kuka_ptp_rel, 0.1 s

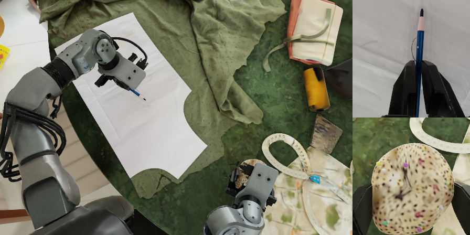R joints -58 7 5 3 -45 80 56, 367 -20 39, 54 37 -75, 54 -84 -2, 71. L joints -22 90 -18 25 -24 0 -77, 225 342 38, 13 -33 -94, -92 -39 1, 6. Camera 175 15 812, 14 24 -96, 86 -52 0

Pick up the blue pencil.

R: PTP_REL {A1 -0.20, A2 0.03, A3 4.03, A4 -0.73, A5 0.32, A6 -0.02, A7 3.07}
R: GRIP(55.4)
L: PTP_REL {A1 -2.92, A2 -0.85, A3 -0.98, A4 -3.65, A5 -0.02, A6 7.29, A7 1.94}
L: GRIP(0.0)
